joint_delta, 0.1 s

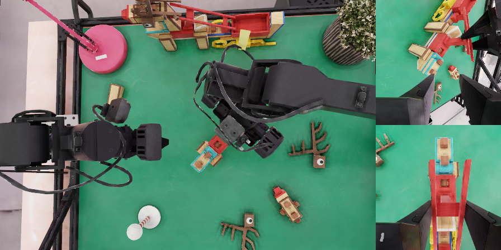R joints -13 111 99 -63 -26 -56, 31 -29 176, -37 34 -87, 69 72 -1, 34. L joints 3 73 68 -45 1 -88, 5 116 251, 1 -64 -77, 1 -77 64, 28. Camera 13 -20 822, 5 13 -99, 0 -99 -13

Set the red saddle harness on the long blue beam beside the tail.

R501503494507501501486 L500500500500500500501
